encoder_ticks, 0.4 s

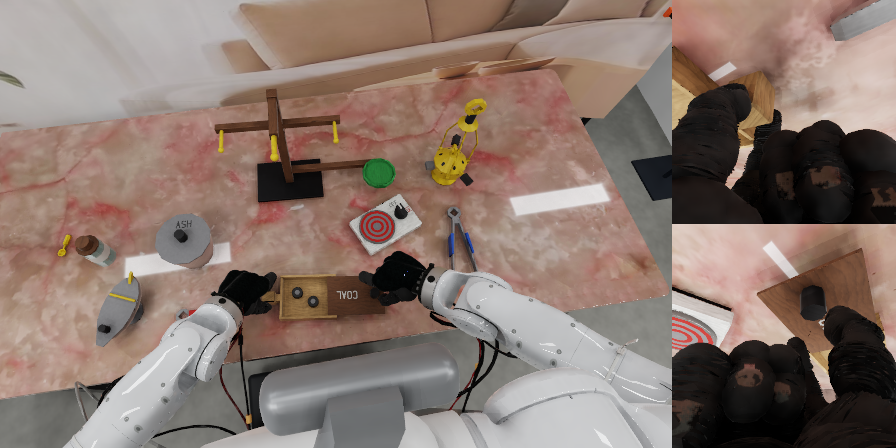R joints -111 -27 65 -120 -57 -7 6, 284 -153 69, -19 47 -86, -92 -38 -1, 31, tips 9 -125 200, 7 -169 199, 8 -122 130, 21 -121 123, 31 -118 111. L joints 97 -48 -50 -113 62 13 -20, 318 88 25, -14 -50 -86, 99 -4 -14, 21, tips -4 125 187, -8 163 190, -1 122 125, 9 123 120, 18 125 100. Camera 78 -32 914, 40 -7 -91, -17 -99 0
781,1739,2793,686,1397,1969,2111,31,9,-125,200,7,-169,199,8,-122,130,21,-121,123,31,-118,111,3155,1499,1474,767,2757,2193,1815,21,-4,125,187,-8,163,190,-1,122,125,9,123,120,18,125,100

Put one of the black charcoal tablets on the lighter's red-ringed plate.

768,1762,2812,658,1418,1979,2121,33,9,-125,200,7,-169,199,8,-122,130,21,-121,123,31,-118,111,3155,1499,1474,767,2757,2193,1815,0,-4,125,187,-8,163,190,-1,122,125,9,123,120,18,125,100
